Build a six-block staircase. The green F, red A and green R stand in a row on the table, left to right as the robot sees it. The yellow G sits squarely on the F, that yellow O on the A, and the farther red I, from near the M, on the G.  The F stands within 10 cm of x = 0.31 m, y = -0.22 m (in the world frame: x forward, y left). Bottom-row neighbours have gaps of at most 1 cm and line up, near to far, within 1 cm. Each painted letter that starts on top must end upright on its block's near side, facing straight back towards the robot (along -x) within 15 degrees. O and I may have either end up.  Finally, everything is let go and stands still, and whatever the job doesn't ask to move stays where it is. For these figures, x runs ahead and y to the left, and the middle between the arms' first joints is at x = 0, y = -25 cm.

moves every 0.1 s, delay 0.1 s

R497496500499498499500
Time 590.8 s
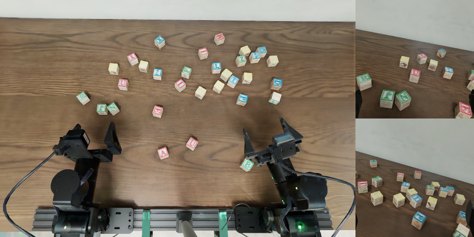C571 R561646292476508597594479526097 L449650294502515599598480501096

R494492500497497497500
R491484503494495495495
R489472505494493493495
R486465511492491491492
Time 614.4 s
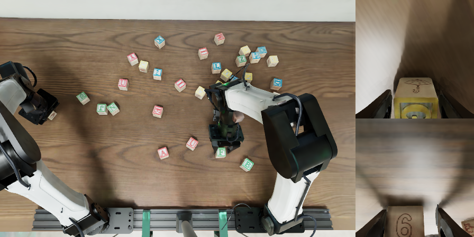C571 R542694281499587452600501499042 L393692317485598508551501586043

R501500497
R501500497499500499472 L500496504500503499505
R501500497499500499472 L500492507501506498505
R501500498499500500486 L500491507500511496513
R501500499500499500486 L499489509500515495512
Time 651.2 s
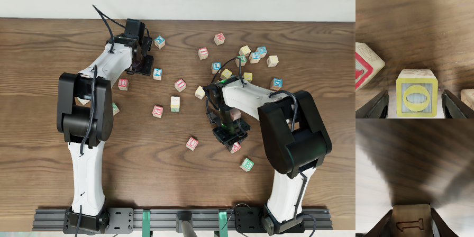C571 R553693285525586456587500549029 L474692362507594533597501477048

R494463509508501505490 L504501504
R489463515512502508490 L503500503
R485471519517504510490 L503500503501502499465
R482478519520506512490 L502499502501502499465
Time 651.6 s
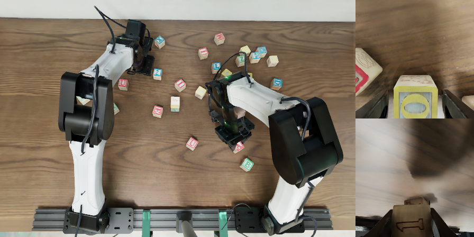C571 R553685284523588458587500549029 L474693363507594533597501477040

R479485521522508513490 L502500502501502499483
R479488518522509513490 L502500501501502499485
R478490518522510512490 L501491501501502499485
R477489518523510512490 L500482500502501499485
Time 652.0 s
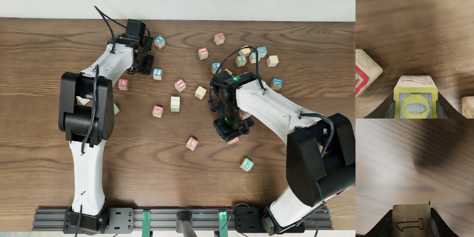C571 R548683291511597478590500543029 L474693363507594533597501477029

R477489519523510512490 L500471501503501499490
R477488519523510512490 L501459503505500499490
R479488519523510510490 L498453497504498499490
R481488519524511509490 L495448492505495500490
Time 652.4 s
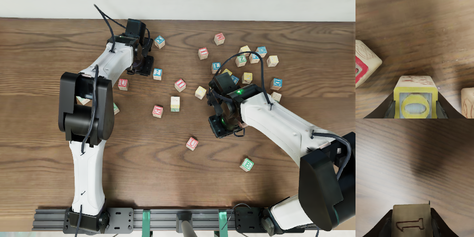C571 R541683298498600503594500535029 L474692361507595529597500477029

R483488520524511508490 L494445485506491499490
R485488521525512507490 L492449476506487499490
R487487520524512505490 L489462463504484499490
R489487519523512505490 L487473458503481499490
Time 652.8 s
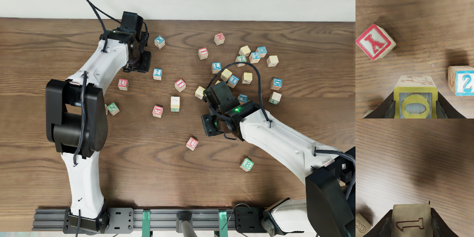C571 R533683305490595528596502527029 L472679356504594533599501485029

R493486516518510504490 L488480466503484499490
R495489514517509502490 L488485467503483499490
R494492515517509502490 L487489464504483499490
R493494515517509501490 L486491460503483499490
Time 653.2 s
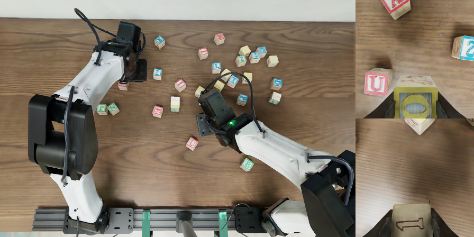C571 R529683309489588546598502521029 L469676344499594533600501501029

R495494515517509501490 L486490459503482499490
R495496515517509501490 L485491458504481499490
R496496514517510500490 L485493457504481499490
R497497513516510500490 L485494456503481500490
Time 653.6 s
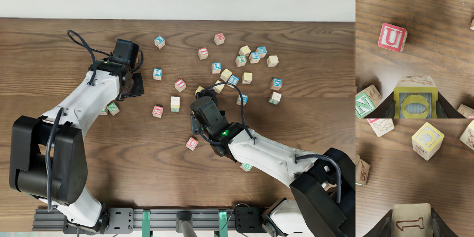C571 R524682314489577563599502515029 L465675328493594532598501520029

R498496513516510500490 L485495457502481500490
R499497513516509500490 L484497456502481500490
R501496510512508499490 L486498466502485500490
R501497510512508499490 L486501465502484500490
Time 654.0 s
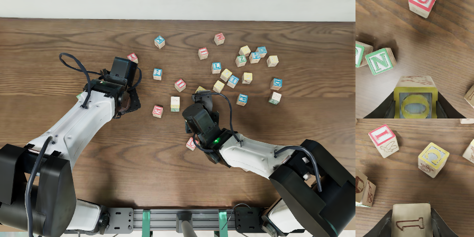C571 R521683318492568573600502509029 L462675317488594531594501534029

R498495512514508500490 L486505461501483500490
R496497512515507500490 L485507456501482500490
R500503510512507499490 L485512457502481500490
R502506509510506498490 L485517459503480500490
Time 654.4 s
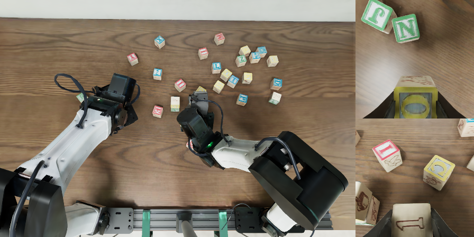C571 R519684321495557582600502505029 L458677305484595528588501548029

R503505507508505498490 L487517466503482500490
R503504506506504498490 L489517474503484500490
R503503506505503499490 L490517480503487500490
R502502506504502499490 L491517482502489501490
